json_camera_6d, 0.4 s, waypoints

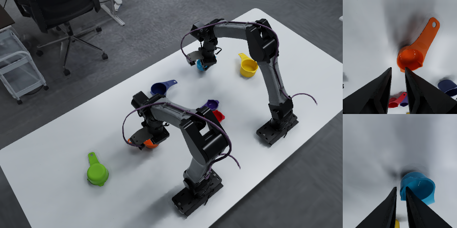R 165 -232 1371, -3 52 85, -19 -84 50, 17. L -61 100 1106, -2 52 85, -57 -71 42, 26. Camera 1059, 1 -55 -84
{"right": {"position": [0.165, -0.232, 1.371], "rotation": [-0.981, 0.148, -0.129, -0.193, -0.842, 0.503], "gripper": 0.017}, "left": {"position": [-0.061, 0.100, 1.106], "rotation": [-0.825, 0.475, -0.307, -0.565, -0.710, 0.420], "gripper": 0.026}}

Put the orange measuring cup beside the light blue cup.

{"right": {"position": [0.164, -0.228, 1.375], "rotation": [-0.980, 0.144, -0.134, -0.194, -0.834, 0.517], "gripper": 0.005}, "left": {"position": [-0.061, 0.101, 1.106], "rotation": [-0.825, 0.474, -0.308, -0.565, -0.710, 0.421], "gripper": 0.026}}
